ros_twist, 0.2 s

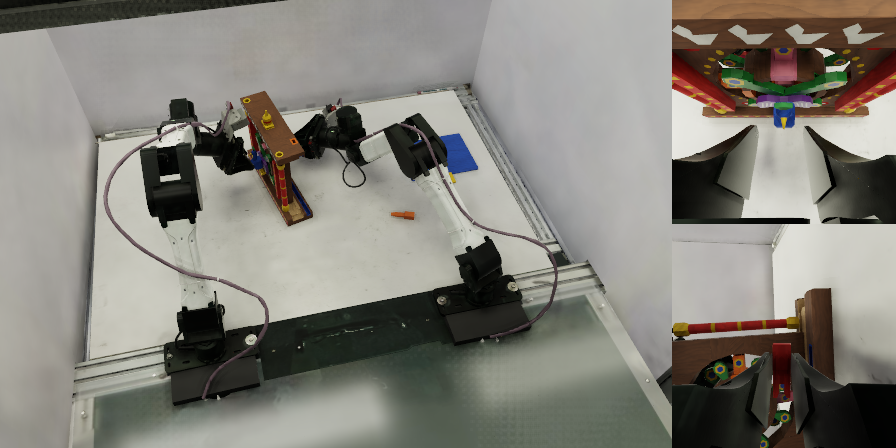R 549 36 70, 53 83 -18, -2 -20 -98, 17. L 449 158 136, 21 -86 -46, -97 -24 -1, 46. Camera -595 162 1148, 61 -14 -78, -22 -98 0

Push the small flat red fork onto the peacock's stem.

right_twist: {linear: {x: -0.077, y: 0.062, z: 0.011}, angular: {x: 0.13, y: 0.05, z: 0.02}}
right_gripper: {position: 0.000}
left_twist: {linear: {x: -0.004, y: 0.001, z: 0.009}, angular: {x: 0.00, y: -0.01, z: -0.01}}
left_gripper: {position: 0.046}
